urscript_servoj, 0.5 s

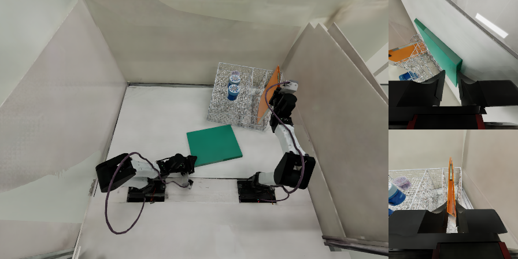R joints -11 79 57 18 4 0, 448 -408 288, 96 -26 -7, -26 -97 0, 14. L joints -62 72 8 27 7 99, 152 46 26, 25 -75 -61, -14 59 -79, 31. Camera -164 51 966, 49 -1 -87, 0 -100 1
servoj([-0.2002, 1.3808, 1.0002, 0.3119, 0.0622, 0.0033]) # right
rq_move(214) # right
servoj([-1.0788, 1.2627, 0.1388, 0.4642, 0.1289, 1.7270]) # left
rq_move(165) # left

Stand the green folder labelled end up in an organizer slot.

servoj([-0.2012, 1.3802, 1.0052, 0.3162, 0.0608, 0.0067]) # right
rq_move(139) # right
servoj([-1.0828, 1.2673, 0.1407, 0.4623, 0.1277, 1.7277]) # left
rq_move(255) # left
